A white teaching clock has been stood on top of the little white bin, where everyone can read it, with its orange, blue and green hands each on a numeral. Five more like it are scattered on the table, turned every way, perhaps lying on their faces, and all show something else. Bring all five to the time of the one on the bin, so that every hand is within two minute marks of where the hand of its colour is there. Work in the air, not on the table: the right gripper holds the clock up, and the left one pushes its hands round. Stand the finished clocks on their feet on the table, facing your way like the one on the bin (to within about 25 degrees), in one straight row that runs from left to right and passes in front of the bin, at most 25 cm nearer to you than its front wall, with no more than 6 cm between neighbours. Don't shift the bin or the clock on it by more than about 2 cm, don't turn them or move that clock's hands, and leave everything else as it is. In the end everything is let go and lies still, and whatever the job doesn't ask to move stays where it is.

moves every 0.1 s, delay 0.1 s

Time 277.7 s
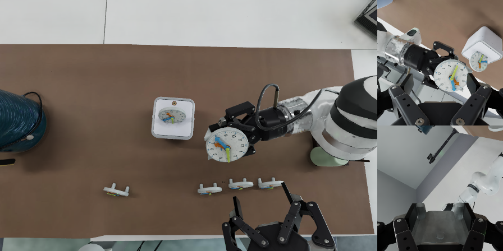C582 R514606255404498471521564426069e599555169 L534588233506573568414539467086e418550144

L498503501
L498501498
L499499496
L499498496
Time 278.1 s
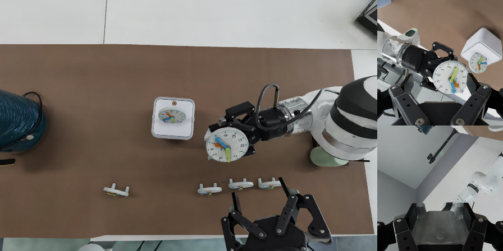C582 R514606255404498471521564426069e599555169 L534589235506574567414538465086e418550147

L499498497
hold
hold
hold
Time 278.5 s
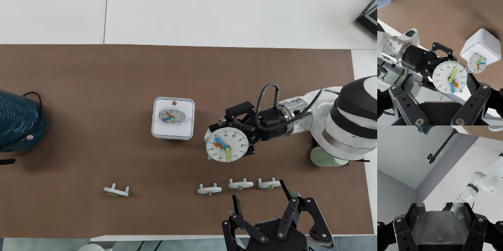C582 R514606255404498471521564426069e599555169 L534589234505574567414538465086e418550147

hold
L496501504499484486500
L493503507498468471500
L491504511497457461500
L490506512497452456500
L488508512497450454500
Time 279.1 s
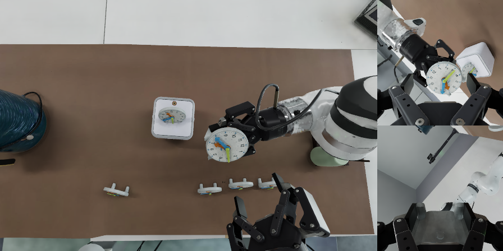C582 R514606255404498471521564426069e599555169 L533588236505574567444558441086e418550147

L487509511497449454500
L485508511497449454500
L484507510498448455500
L482505510498447455500
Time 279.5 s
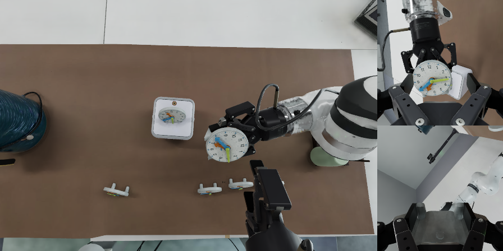C582 R514606255404498471521564426069e599555169 L532591240506575566513565425086e418550148

L482505510498447455500
L482505510498447455500
L482506510499447455500
L483507510498447455500
